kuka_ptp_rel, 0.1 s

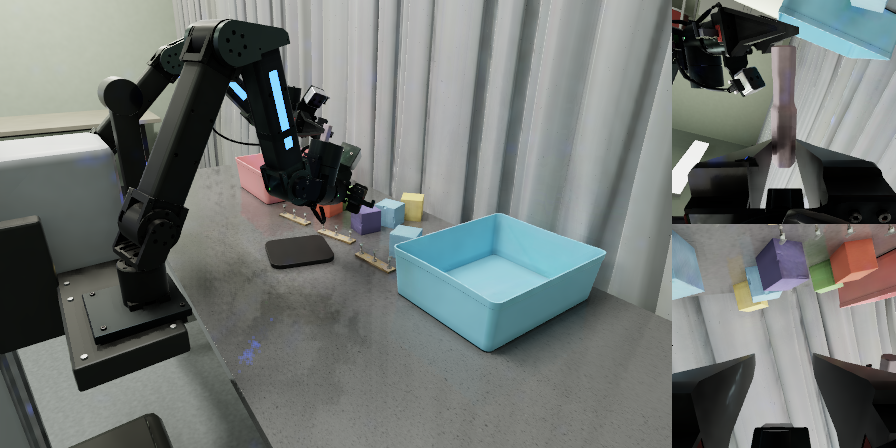R joints 12 119 43 57 -20 6, 462 -94 160, 79 51 -33, -46 86 23, 46. L joints -5 135 87 38 81 -10, 491 41 270, 6 -100 -3, 94 7 -34, 22. Camera -80 -836 470, 52 76 -39, 82 -57 -1

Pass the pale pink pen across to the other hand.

R: PTP_REL {A1 -0.16, A2 -0.85, A3 1.91, A4 -2.51, A5 -3.86, A6 -0.34}
R: GRIP(46.6)
L: GRIP(0.0)
